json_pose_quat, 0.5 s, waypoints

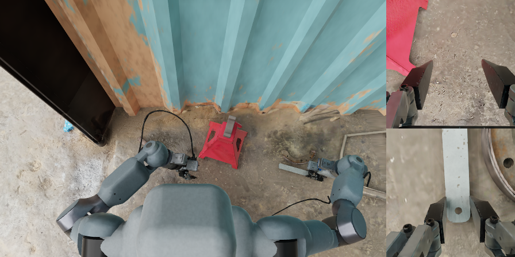R 293 -570 24, 7 24 -97, 96 -27 0, 27. L 273 -20 166, -8 -54 -84, -99 14 0, 55. Camera 46 -10 1537, 30 1 -95, 1 -100 0
{"right": {"position": [0.293, -0.570, 0.024], "rotation": [0.075, -0.790, -0.601, -0.099], "gripper": 0.027}, "left": {"position": [0.273, -0.020, 0.166], "rotation": [0.215, 0.630, -0.723, 0.186], "gripper": 0.055}}

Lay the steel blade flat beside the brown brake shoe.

{"right": {"position": [0.293, -0.571, 0.024], "rotation": [0.074, -0.788, -0.603, -0.098], "gripper": 0.000}, "left": {"position": [0.273, -0.019, 0.165], "rotation": [0.213, 0.630, -0.723, 0.185], "gripper": 0.056}}
